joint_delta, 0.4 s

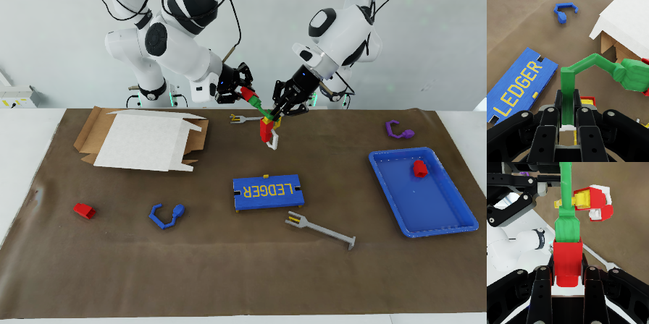R joints 10 -10 18 -119 49 104 -14, 356 -5 277, -32 62 -72, 32 -64 -70, 32. L joints -18 -26 -19 -141 -53 144 57, 431 75 255, 29 -60 -74, -82 -55 12, 14. Camera 1041 -46 876, -58 3 -82, 2 100 2

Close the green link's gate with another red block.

R500537503536491504506468 L500500501500500500500487
